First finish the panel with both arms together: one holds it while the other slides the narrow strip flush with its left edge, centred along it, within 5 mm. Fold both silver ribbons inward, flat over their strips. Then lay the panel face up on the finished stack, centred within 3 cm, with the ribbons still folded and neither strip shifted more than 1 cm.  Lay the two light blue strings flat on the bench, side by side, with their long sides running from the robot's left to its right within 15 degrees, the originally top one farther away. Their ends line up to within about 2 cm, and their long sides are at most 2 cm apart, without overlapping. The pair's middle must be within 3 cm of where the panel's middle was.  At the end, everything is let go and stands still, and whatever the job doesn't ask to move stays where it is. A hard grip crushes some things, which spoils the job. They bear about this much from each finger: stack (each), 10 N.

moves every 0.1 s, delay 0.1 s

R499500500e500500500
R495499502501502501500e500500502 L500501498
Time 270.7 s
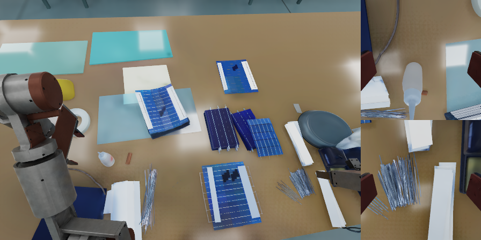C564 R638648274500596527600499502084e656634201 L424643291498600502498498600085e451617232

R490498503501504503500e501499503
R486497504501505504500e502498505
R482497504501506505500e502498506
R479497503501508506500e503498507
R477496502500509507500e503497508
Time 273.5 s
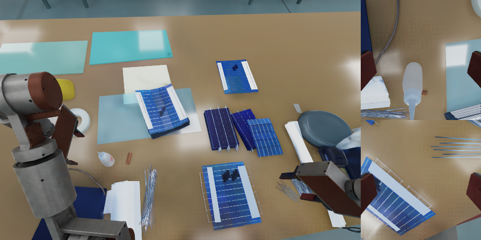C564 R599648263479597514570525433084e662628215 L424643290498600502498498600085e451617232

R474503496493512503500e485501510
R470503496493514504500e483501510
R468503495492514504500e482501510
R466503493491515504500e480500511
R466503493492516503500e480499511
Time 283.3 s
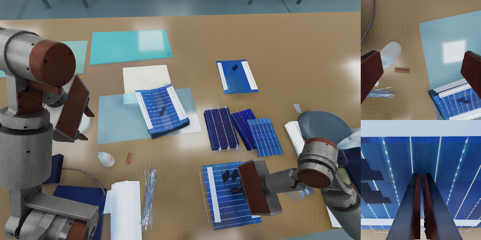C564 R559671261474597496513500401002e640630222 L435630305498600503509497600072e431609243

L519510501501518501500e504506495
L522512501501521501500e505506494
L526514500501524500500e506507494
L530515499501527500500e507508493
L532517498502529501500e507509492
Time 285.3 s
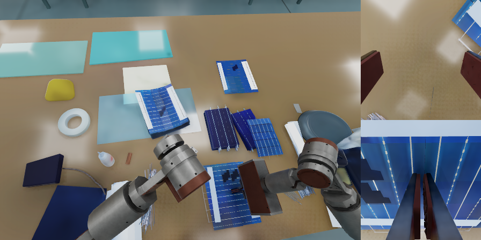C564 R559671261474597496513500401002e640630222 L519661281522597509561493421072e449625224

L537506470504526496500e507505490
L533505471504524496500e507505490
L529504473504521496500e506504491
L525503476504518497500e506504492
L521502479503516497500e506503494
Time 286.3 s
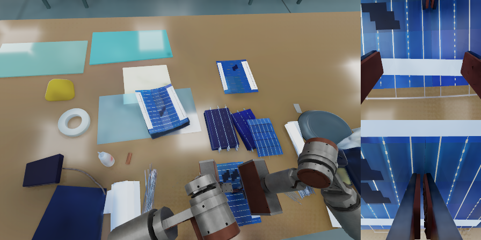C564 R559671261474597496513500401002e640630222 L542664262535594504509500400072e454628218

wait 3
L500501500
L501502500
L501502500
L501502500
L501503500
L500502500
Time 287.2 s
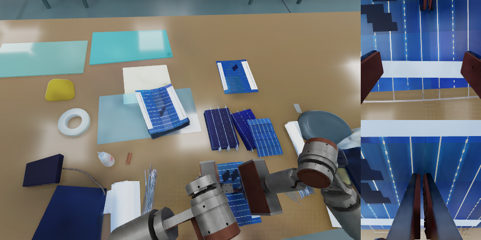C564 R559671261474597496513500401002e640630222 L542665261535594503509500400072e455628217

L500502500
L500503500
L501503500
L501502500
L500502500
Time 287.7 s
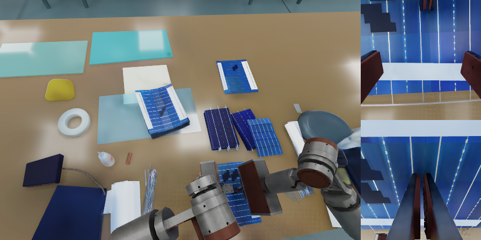C564 R559671261474597496513500401002e640630222 L543666261535594503509500400072e455628217

L500502500
L500502500
L500502500
L500502500
L500502500
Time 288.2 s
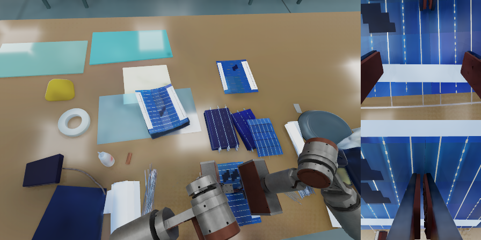C564 R559671261474597496513500401002e640630222 L543667261535593503509500400072e455628217

L500503500
L500503500
L500502500
L500502500
L499502500
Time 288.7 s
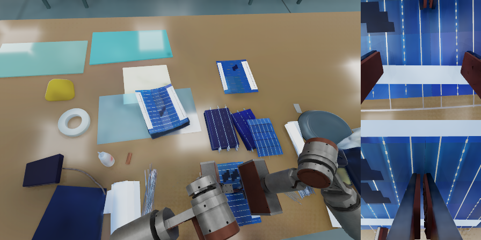C564 R559671261474597496513500401002e640630222 L543668261535593503509500400072e454629216

L499502500
L500502501
L500502500
L500502500
L500503500
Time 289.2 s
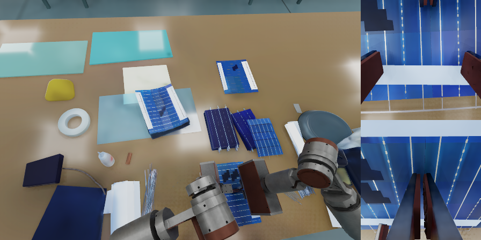C564 R559671261474597496513500401002e640630222 L543669261535593503509500400072e454629216

L500503500
hold
L500502500
L499502500
L499502500
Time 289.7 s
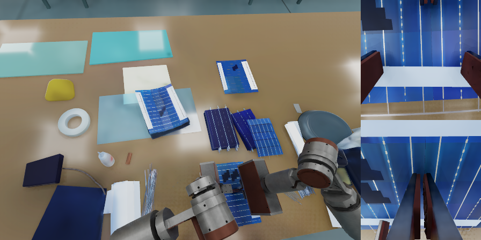C564 R559671261474597496513500401002e640630222 L543670261535593503509500400072e454629216

L500502500e503501496
R500501500 Le504501496
R500500500 L500500500
R500500500
hold
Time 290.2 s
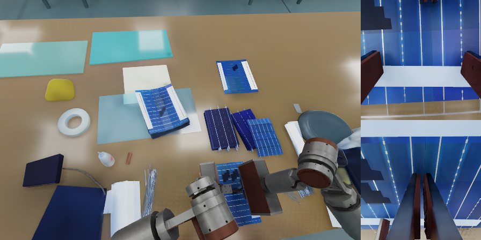C564 R559671261474597496513500401002e640630222 L543670261535593503508500400072e455630215

hold
L500501500
R500501500
L498501499
L496501498500499500500
L496500497500498500500
L496501497
L495501497500498501500
L495500498
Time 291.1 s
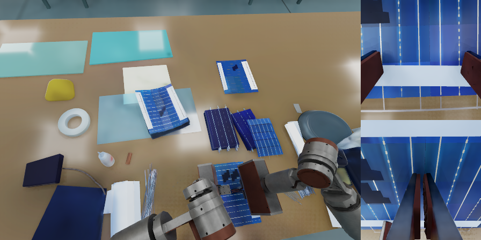C564 R559671261474597496513500401002e640630222 L542670261536593504511500401072e454630213

L495500497500498500500
L495501497
L498501498
L499500500
L499497500
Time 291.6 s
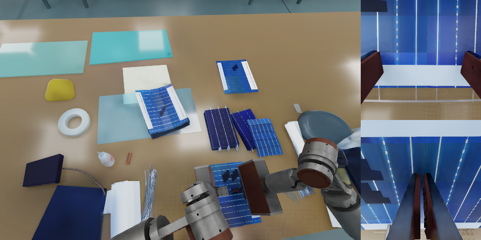C564 R559671261474597496513500401002e640630222 L540670260535593505513501401071e453631212

L500495500
L500495500e504500497
L500496500e504501497
L500497500
L498497499
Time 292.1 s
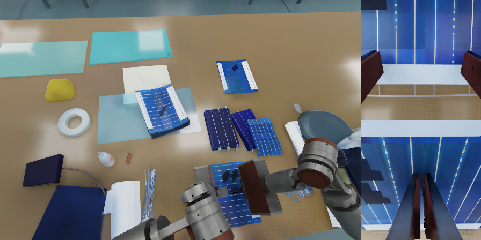C564 R559671261474597496513500401002e640630222 L539669259534594505513500401071e453631211

L498497500
L498497500
L498497500
L498498500
L498498500
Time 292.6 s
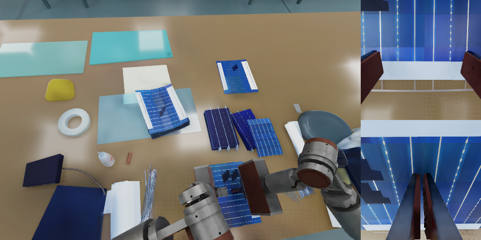C564 R559671261474597496513500401002e640630222 L538667259534594505513501401071e453631211

L499498500
L499498500
L498498500
L498498500
L498499499
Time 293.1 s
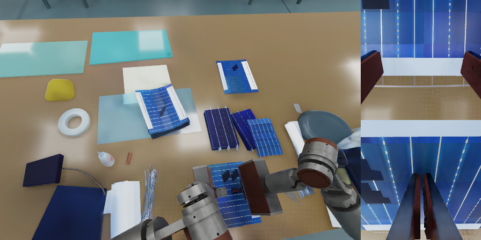C564 R559671261474597496513500401002e640630222 L538666259534594505513500401071e453632211

L499499500
L499498500
L499498500
L499498500
hold
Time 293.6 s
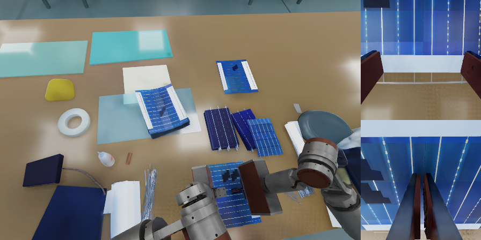C564 R559671261474597496513500401002e640630222 L537666258534594505513500401071e453631212

hold
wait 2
L492505501499500506500e504497505
L474511503498500520500e514488517
L461509506497500529500e521481526
L467501507498500524500e518483522
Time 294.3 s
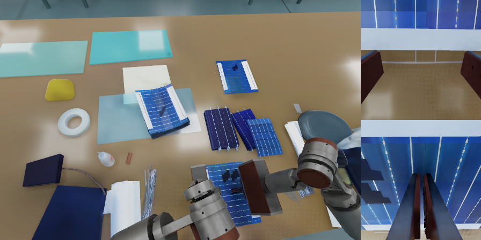C564 R559671261474597496513500401002e640630222 L526670259510599500513499401071e456629216

L486497504500500510500e508492510
L498498501
hold
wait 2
L512500498501500494500e498503496
L539497494502501480500e493510486
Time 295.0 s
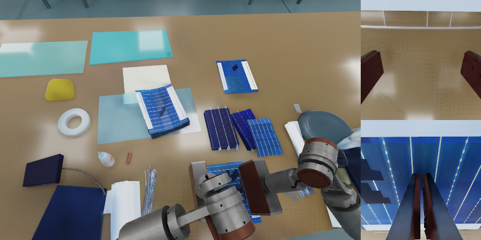C564 R559671261474597496513500401002e640630222 L524668260503600501513500401071e459626219

L556489490502501471500e489514479
L544486491502500476500e491512482
L518493496501500489500e495506491
L503499499
hold
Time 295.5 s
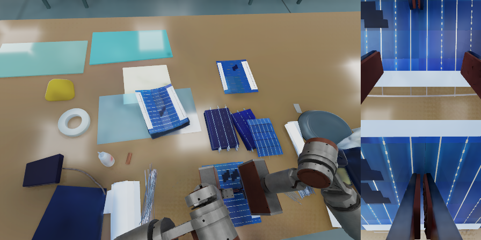C564 R559671261474597496513500401002e640630222 L542664258535594505513501401071e456630214

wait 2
L489505501499500507500e503497505
L463514505498500520500e508490515
L445513510498499529500e511486521
L454505509498499524500e510487518
L481499504499500510500e505494508
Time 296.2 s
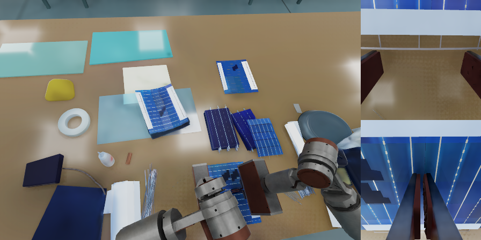C564 R559671261474597496513500401002e640630222 L526669259506600500513500401071e458627218

L496499501
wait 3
L501501500
L500502500
L500502500
L501502500
L500502500
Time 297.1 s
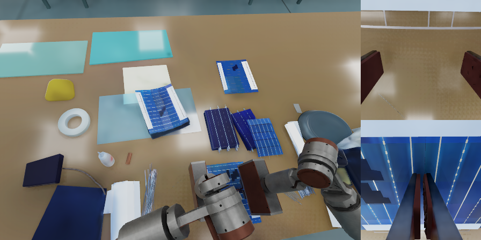C564 R559671261474597496513500401002e640630222 L523669260501600500514500401071e459626220

L500503500
L500503500
L500502500
L500502500
L500503500
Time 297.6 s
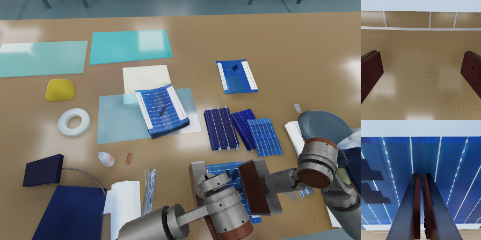C564 R559671261474597496513500401002e640630222 L523670260501600500514500401071e459626220

L500503500
L500502500
L500502500
L500502500
L500502500
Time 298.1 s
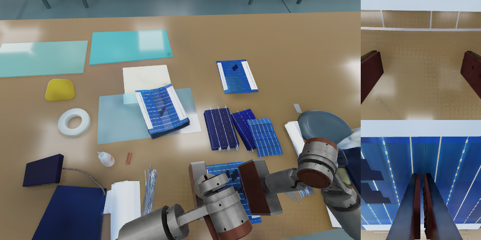C564 R559671261474597496513500401002e640630222 L523671260501600500514500401071e458626220

L500502500e503502495
L500502500e503502495
L500500500
L500500500
hold
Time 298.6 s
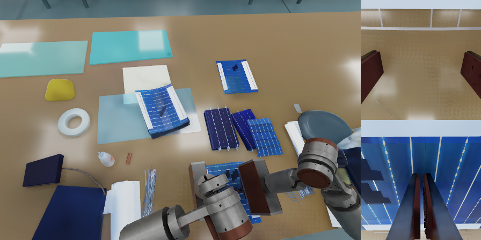C564 R559671261474597496513500401002e640630222 L523672260501600501513500401071e459626219

hold
hold
L500499500
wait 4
L502499500
L504499500
L505500501
L506500501
L506499501
L506499501
L504497500
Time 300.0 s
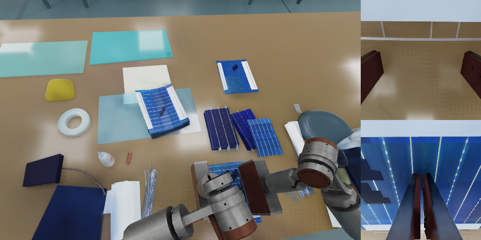C564 R559671261474597496513500401002e640630222 L525672261501600500513500401071e461626219

L503496500
L503496500
L503496500
L505497500500500496500
L507499501501500493500
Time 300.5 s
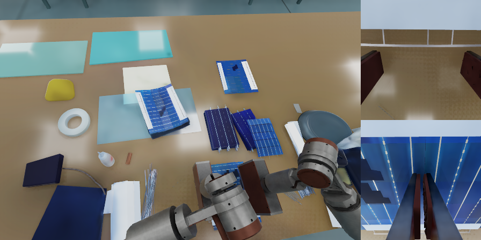C564 R559671261474597496513500401002e640630222 L526670260501600500513500401071e462625219

L507500501501500493500
L505500500500500494500
L505500500500500495500
L504501500501500495500
L504501501501500496500
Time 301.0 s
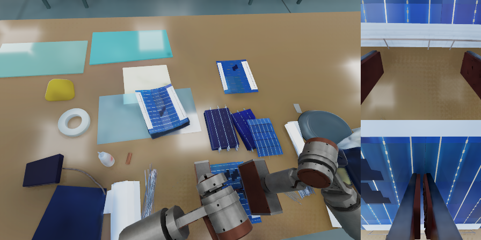C564 R560671262474597496513500401002e640630222 L530670261513599502513500401071e459627217

L502501501500500497500e493501502
L502500500500500497500e492501502
L502501500501500497500
L503501500501500496500
L503501500500501496500
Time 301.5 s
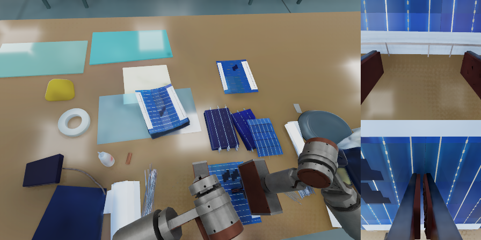C564 R560671262474597496513500401002e640630222 L532670261520598503514501401071e456628216

L502501500500501497500
L501500501500500497500
L502500501500500497500
L503500500500500497500
L502499500501500497500
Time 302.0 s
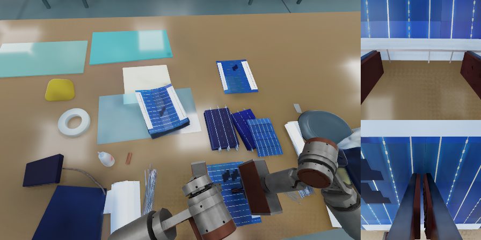C564 R560671262474597496513500401002e640630222 L533670262525597504513500401071e454630215

L502499500501500497500
L502500500500500497500
L502499500500500497500
L502499500500500497500
hold
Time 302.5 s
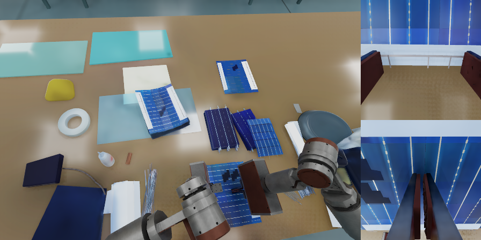C564 R560671262474597496513500401002e640630222 L534669262531595505513500401071e452631213

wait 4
L500501500
hold
hold
hold
L501503500
L501503500
L501502500
hold
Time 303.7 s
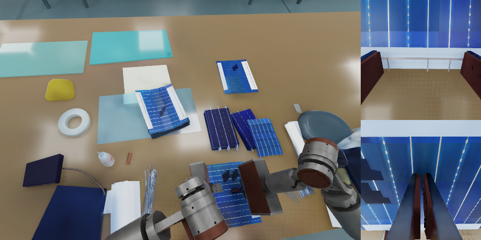C564 R560671262474597496513500401002e640630222 L535670262532595504513500401071e452631213

R500496500
R500492500
R500491500
R499496500
R501498500500500500538
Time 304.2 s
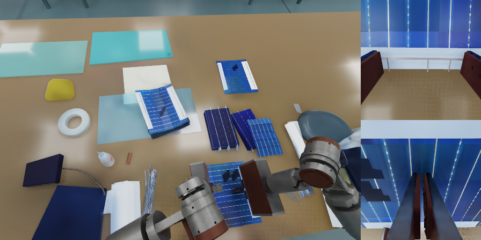C564 R560669261475597496513499401002e640630223 L535670262532595504513500401071e452631213

R503497500500500500538
R504496500500500500520
R503496500
R503497501
R503497501
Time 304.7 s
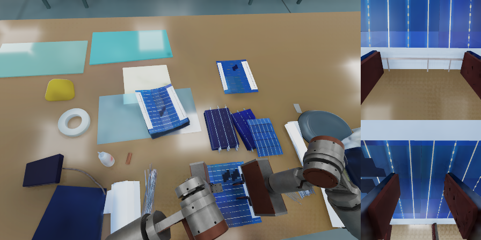C564 R561668261475597496513499401040e640630223 L535670262532595504513500401071e452631213

R502498500
R502499500
R502499500
hold
R501500500
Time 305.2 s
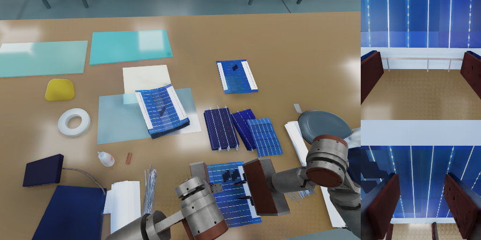C564 R562667261475597496513499401040e641630223 L535670262532595504513500401071e452631213

R501500500
R501499500
R501499500 L500500500
R502500501
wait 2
R501500500
R502500500
hold
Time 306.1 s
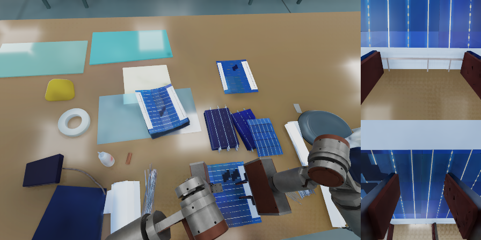C564 R563667262475597496513499401040e642630223 L535670262532595504513500401071e452631213

hold
hold
hold
R500501500
R500502500
R500500500
R500500500
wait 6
Re500500500
R501500501501497500500e501500501
R502500502502493500500e502499501
R503500503503490500500e502499502
R504501503503488499500e503498503
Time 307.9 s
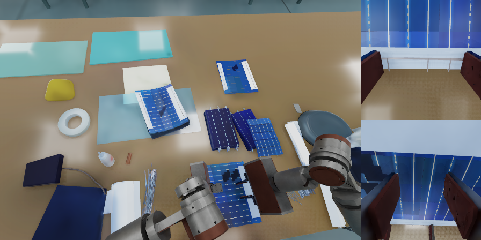C564 R564667262475597496523502403040e643629224 L535670262532595504513500401071e452631213

R505501503504486499500e503498503
R506500504504483500500e504498503
R507501505504481499500e505497504
R507501505505480499500e505497505
R507500505506479499500e506497504
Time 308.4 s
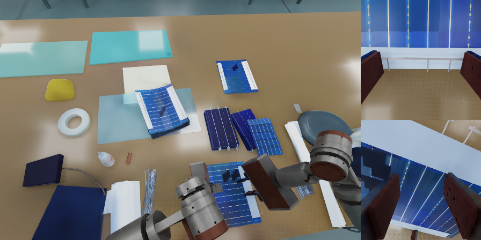C564 R567667265477597496554509416040e644628226 L535670262532595504513500401071e452631213

R508500506506478499500e506497504
R509501506505477499500e506496504
R509501506505477499500e506496504
R508500506505477499500e506496504
R508500506505477499500e506496505
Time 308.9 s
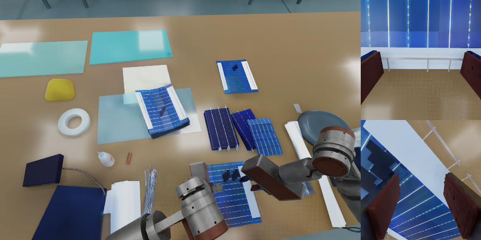C564 R571667268480598497585516449040e647626228 L535670262532595504513500401071e452631213

R508500506505477499500e506496504
R508500506504478499500e506497504
R508500505504480500500e506497503
R508500505504481500500e506497502
R507500505504483499500e504497503
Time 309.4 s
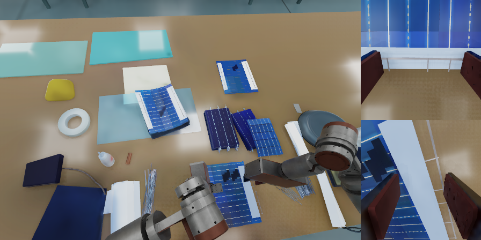C564 R575667271482598497597518485040e650624230 L535670262532595504513500401071e452631213

R505499504503485499500e503497504
R505500503502487499500e503497503
R504500503502490500500e503498502
R503500502501493500500e502499501
R502500501501496500500e501499501
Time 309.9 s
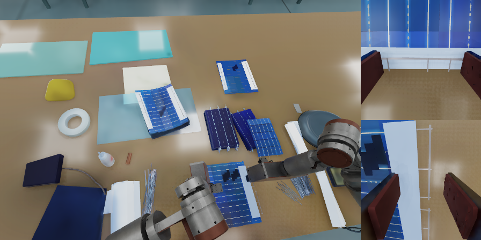C564 R578667273483599497598517511040e652623231 L535670262532595504513500401071e452631213

Re500500500
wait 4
R500501500
R500502500
R499502500
R499503500
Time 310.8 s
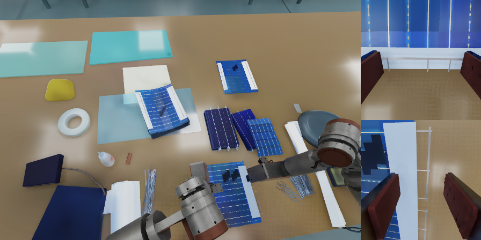C564 R578667273483598498598517513040e652623231 L535670262532595504513500401071e452631213

R499503500
hold
R500501500
R500502500
R500503500
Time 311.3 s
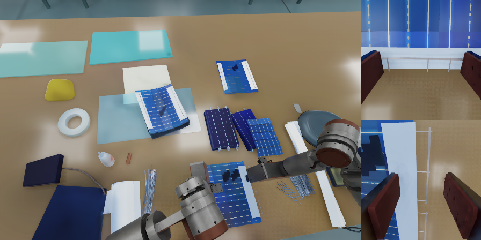C564 R578668273483598498598517513040e652623231 L535670262532595504513500401071e452631213

R499503500
R499502500
hold
R500502500
R500502500
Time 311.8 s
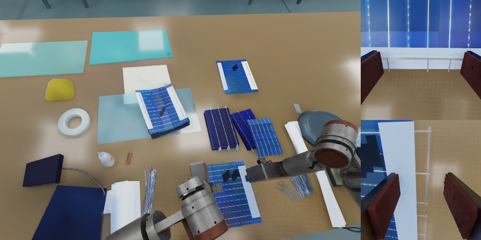C564 R578669273483599498598517513040e652624230 L535670262532595504513500401071e452631213

R500502500
R500502500
R500502500
R500502500
R500502500
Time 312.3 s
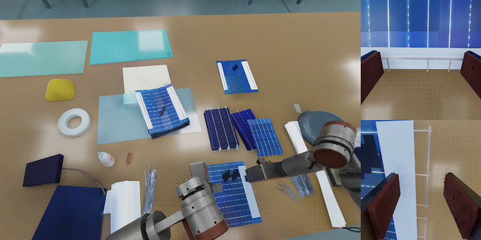C564 R578670273483598498598517513040e652624230 L535670262532595504513500401071e452631213

R500503500
R500502500
R500502500
R500502500
R500500500
hold
R500500500
R501499500
hold
R500499500
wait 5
R498499499
R497499499
R495500500
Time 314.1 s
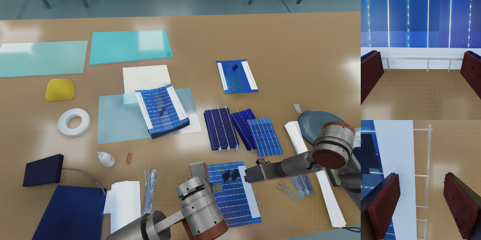C564 R578671273483598498598517513040e652624230 L535670262532595504513500401071e452631213

R493500499
R494499499
R495499500
R496498500
R497496500
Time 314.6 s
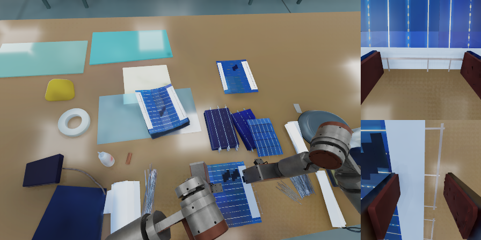C564 R575670272484599498598517512040e650624230 L535670262532595504513500401071e452631213

R497496500
R497496499
R496497499
R494499499
R495499500
